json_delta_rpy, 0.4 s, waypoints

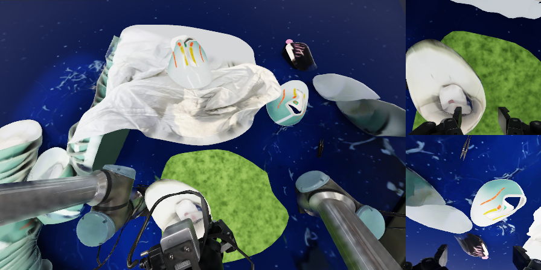R 372 -532 436, 49 -1 -87, -1 100 -2, 87. L 69 112 339, -1 2 -100, 33 -94 -2, 54. Camera 250 104 663, 16 -1 -99, -1 -100 1

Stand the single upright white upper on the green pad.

{"left": {"position": {"x": -0.1, "y": 2.2, "z": 3.1}, "rotation": {"roll": -1.0, "pitch": -0.5, "yaw": -0.5}, "grip": 0.62}}
